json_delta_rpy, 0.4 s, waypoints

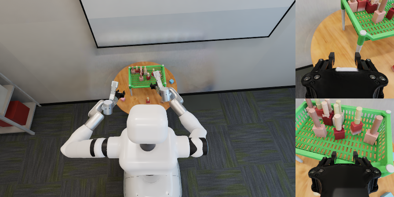R 573 -51 173, 75 26 -61, 31 -95 -1, 36. L 497 212 185, 80 -19 -56, -23 -97 0, 38. Camera -194 -13 1340, 48 1 -88, -1 -100 -2

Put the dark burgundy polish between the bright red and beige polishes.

{"right": {"position": {"x": 57.6, "y": 27.9, "z": 8.8}, "rotation": {"roll": -0.2, "pitch": -1.9, "yaw": 13.1}, "grip": 0.50}, "left": {"grip": 0.53}}
